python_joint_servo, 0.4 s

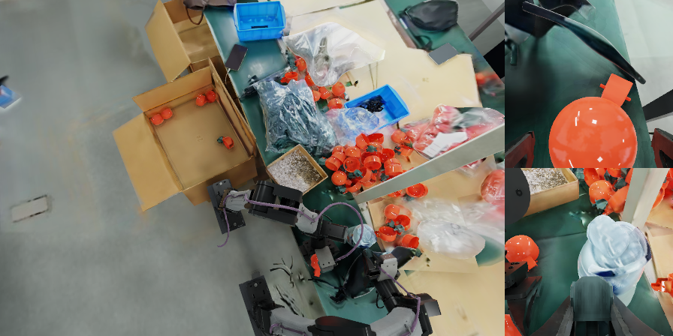R joints -13 118 89 -64 -57 -93, 398 -150 455, 15 83 -54, 98 -19 -1, 21. L joints -37 116 57 -3 38 48, 262 -125 329, -9 -72 -69, -99 10 3, 81. Camera 46 42 1336, 10 26 -96, 94 -35 0
right.servo_j([-0.218, 2.055, 1.547, -1.122, -0.993, -1.627])
right.gripper.move(0.021)
left.servo_j([-0.650, 2.023, 0.991, -0.058, 0.671, 0.838])
left.gripper.move(0.081)

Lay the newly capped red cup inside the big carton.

right.gripper.move(0.000)
left.servo_j([-0.663, 2.060, 0.987, 0.002, 0.645, 0.812])
left.gripper.move(0.082)
